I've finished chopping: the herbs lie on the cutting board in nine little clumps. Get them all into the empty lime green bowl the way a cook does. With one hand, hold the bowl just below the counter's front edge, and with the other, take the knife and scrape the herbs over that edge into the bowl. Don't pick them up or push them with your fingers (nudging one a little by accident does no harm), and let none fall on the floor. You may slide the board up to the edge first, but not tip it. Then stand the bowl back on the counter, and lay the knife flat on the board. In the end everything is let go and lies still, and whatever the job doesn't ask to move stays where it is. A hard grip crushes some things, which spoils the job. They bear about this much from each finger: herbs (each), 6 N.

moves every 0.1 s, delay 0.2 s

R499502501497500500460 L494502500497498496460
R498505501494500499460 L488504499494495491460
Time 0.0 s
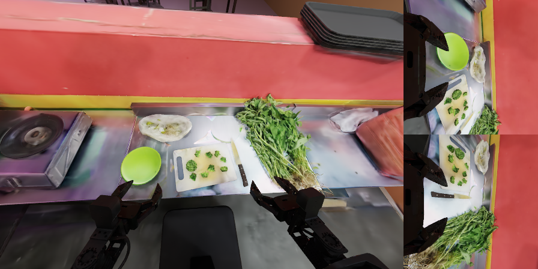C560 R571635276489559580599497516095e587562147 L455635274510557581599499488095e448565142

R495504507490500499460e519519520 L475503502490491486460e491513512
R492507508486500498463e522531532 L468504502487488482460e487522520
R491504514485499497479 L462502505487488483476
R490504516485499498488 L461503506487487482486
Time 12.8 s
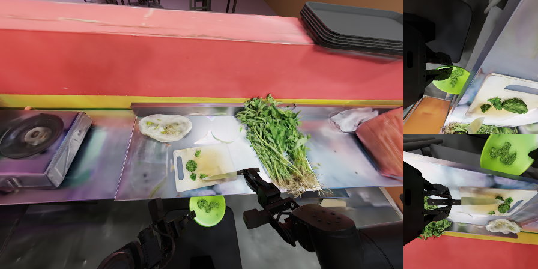C560 R556646289479564574483423562023e630557235 L500680241552580531573440533005e431580163

R460493573503501501490 L483501499
R465493564503500501490 L491500498
R470492556503500501490 L495501499
R482500536 L498500499
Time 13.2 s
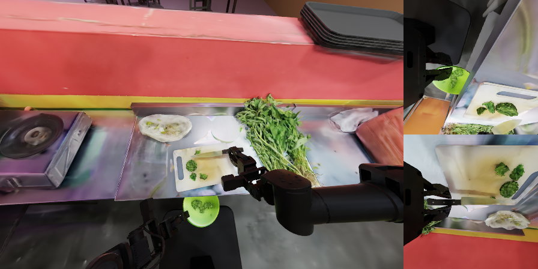C560 R542647314480563575484423562023e619563247 L493681241551580531573440533005e427578163

R488504522 L498500499
R495516508 L498500499
R497524502 L498500499
R499519490
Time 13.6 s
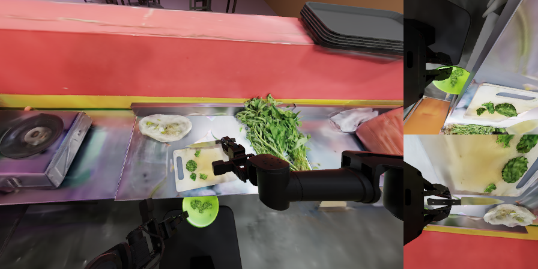C560 R537649324480562576485421560023e613565251 L493681240551580530573441533005e427578163

R500508483
R499501473e505507486
R501501465500499500490
R501503459499498500490
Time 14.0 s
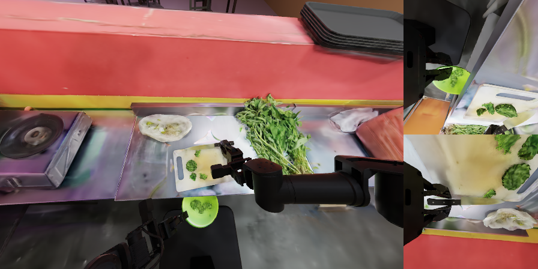C560 R537653317480561576485421559023e612568248 L493681240551580530573441533005e427577162

R501502460
R501502460
R501502460499499500490
R500502459
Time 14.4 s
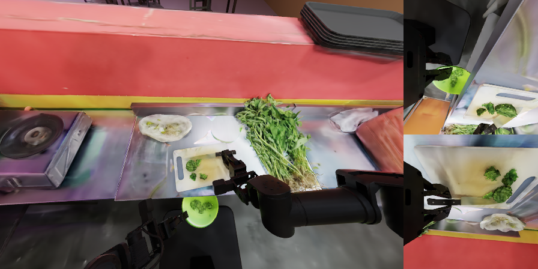C560 R538653304479561576484421559023e614570243 L493681240551580530573441533005e427577162

R501502460499498500490
R500502462
R502502464e504508478
R501502465e502509477
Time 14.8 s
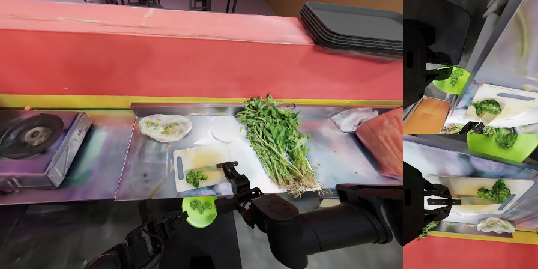C560 R538654289478562575482421559023e616573236 L493681240551580530573441533005e427577162

R502505462
R501503468
R500502472
R500505479
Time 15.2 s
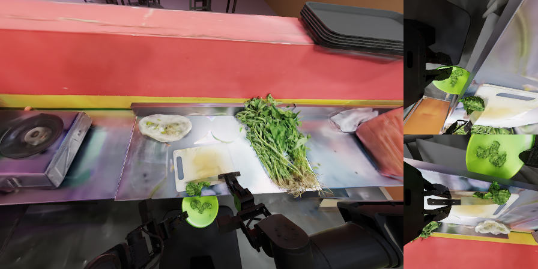C560 R539654277478562575482421559023e617576229 L493681240551580530573441533005e427577162

R499508484500501499490
R499506485e497507485
R499503483
R501503479
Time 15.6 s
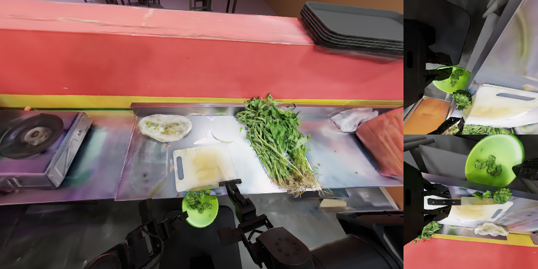C560 R539655269479561576482421559023e616578224 L493681240551580530573441533005e427577162

R500501479
R499501486
R498501493
R498499500
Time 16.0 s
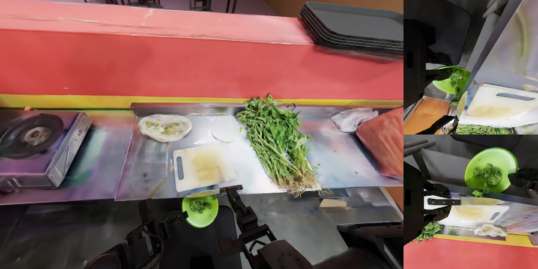C560 R540656263479562576482422559023e616579220 L493681240551580530573441533005e427577162

R498499500
R498499500
R498499500
hold
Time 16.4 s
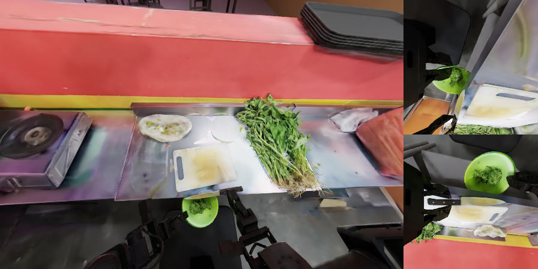C560 R540656263479562576482422559023e616579219 L493681240551580530573441533005e427577162

hold
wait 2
R500498502498500501490 L497501491501500499496
R500496504496501501490 L493501481
R502493511494503500490 L488504466
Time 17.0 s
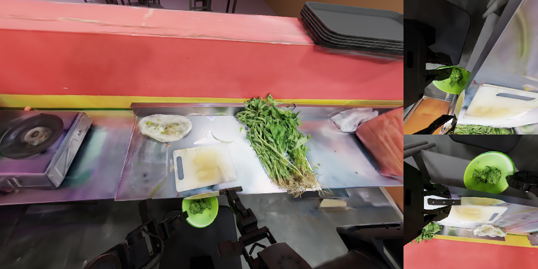C560 R539656262478563575483422560023e616579220 L493680240552579532573439532005e426576161

R501490516493504501490 L486503461500501500496
R499486521491504502490 L486503459
R501485523489505501490 L486502462500500500496
R499484527489505502490 L481492473500498499496
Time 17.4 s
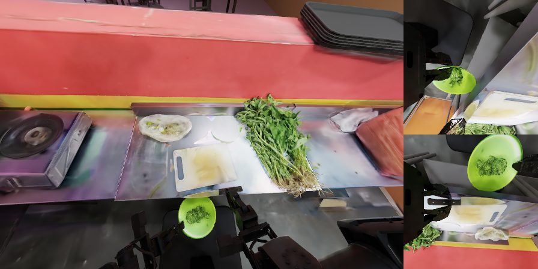C560 R539654263481573566486432572023e617578224 L488681227553579532573439531005e423569155

R498486526489506502490 L474483481499497500496
R498491525489506501490e496503502 L464471491500496501496
R497495523489506501490e491507502 L460464492499495501496
R494503514486506501490 L456462494499495501496
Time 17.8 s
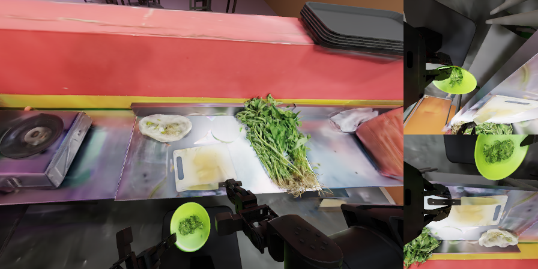C560 R538649273483583554494445583023e616576229 L478674220552578535570438534005e417557150

R493502518487506501490 L457462496500495501496
R492501522488506502490 L457463506500494501496e490461493
R493499525489506502490 L458464514499494501496e493468496
R493499525489506502490 L459470528500494501496
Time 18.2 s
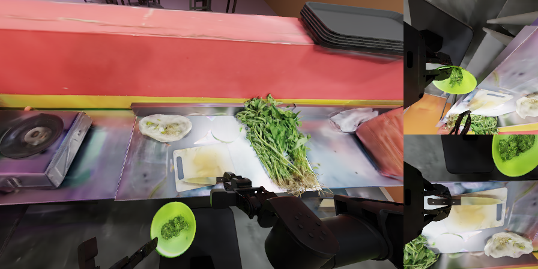C560 R535652276485592535501465594023e612578232 L462658220549578539567438540005e410541148

R492498526489506501490 L462476536500494501496
R492499525488506501490 L466485547500495501496
R492498526488506502490 L469492553501495501496
R493499524488506502490 L469497559502496502496
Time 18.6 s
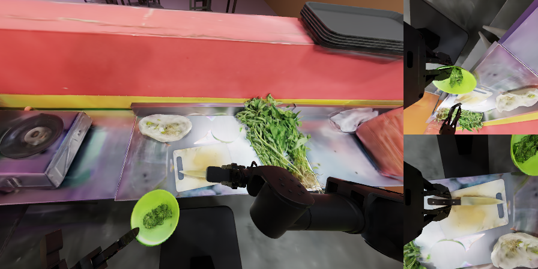C560 R532654282485598514510487599023e605578240 L446648237545578543562438548005e404537152

R494499522489506502490 L471498560501496501496
R496501519494503501490 L471498562501495501496
R497502517 L471498561501495501496
R498504510e494504499 L476500552501496501496
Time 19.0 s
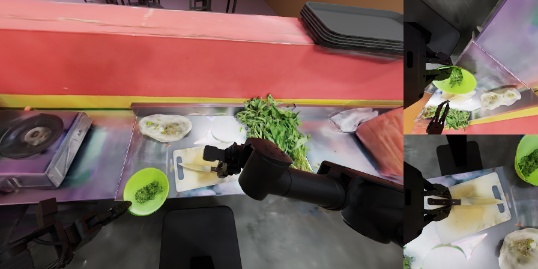C560 R530655287484599503516500599023e601578245 L436647257542579546560438552005e397543163

R499505508e495505496 L479500545501497501496e489513531
R500509502 L487506529e494512523
R501510501 L492510519
R501508503 L496513510
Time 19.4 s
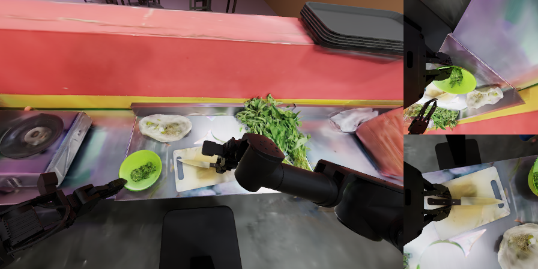C560 R530657290484599503516499599023e599579246 L427648275539579548557438554005e392548176

R501507501 L497513509
R500504500 L498508505
R500502499 L499503502
hold
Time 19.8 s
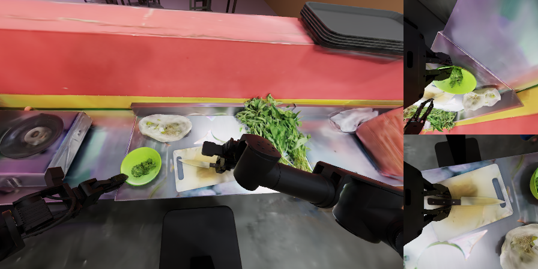C560 R530659291484599503516499599023e598580245 L427652277539578548557438554005e391550180

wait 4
R500501499499500500522 L500500500500500500524
R500500499499500500522 L500500500500500500524
R501499500500500500520 L500499500500500500520
R500497501500500500509 L499499499500500500508
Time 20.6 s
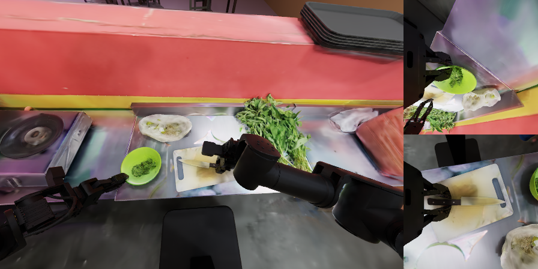C560 R530660291484599502516500599036e598580245 L426652278539578548557438554019e391550180

R502489501 L496492495
R504481501 L493485490
R506466505 L488476483
R507457506e511485513 L484470478
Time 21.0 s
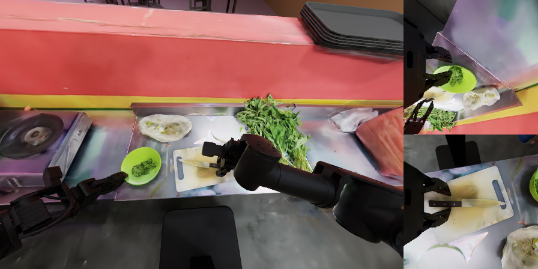C560 R530657289484599501516502599044e599579246 L425649276539578548558438553027e392548178

R506457508e508489510 L483471479
R505463506 L484475482
R503479504 L491486490
R501493503 L496496496
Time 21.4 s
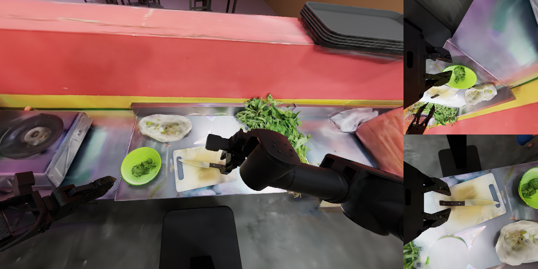C560 R533641290484599502516501599044e602575249 L419637269539578548558438554027e393543170

R501498502 L500500498
R501498503 L500500498
R501498503 L500500498
R501498502 L500500498
R501498502
R500499502
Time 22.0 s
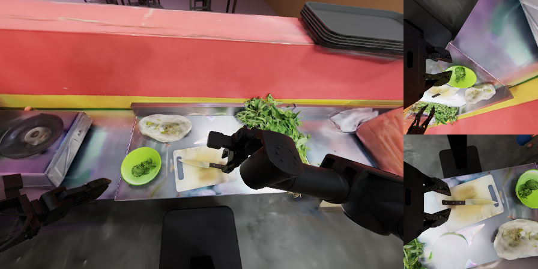C560 R533640290484599502516501599044e602575249 L418637268539578548558438554027e394542168

hold
hold
hold
hold
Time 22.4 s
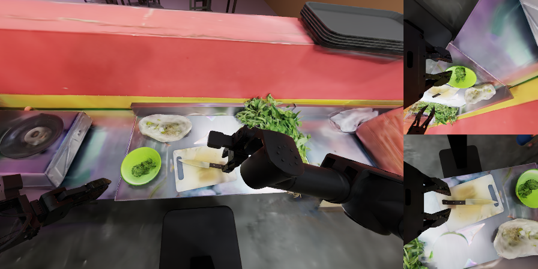C560 R533640290484599502516501599044e602575249 L419637268539578548558438554027e394542168

hold
hold
hold
hold
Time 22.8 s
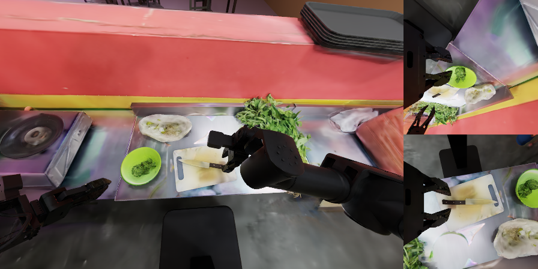C560 R533640290484599502516501599044e602575249 L419637268539578548557438554027e394542168

hold
hold
hold
hold
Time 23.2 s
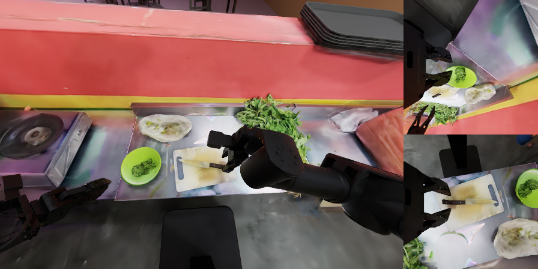C560 R533640290484599502516500599044e602575249 L419637268539578548557438554027e394542168

done
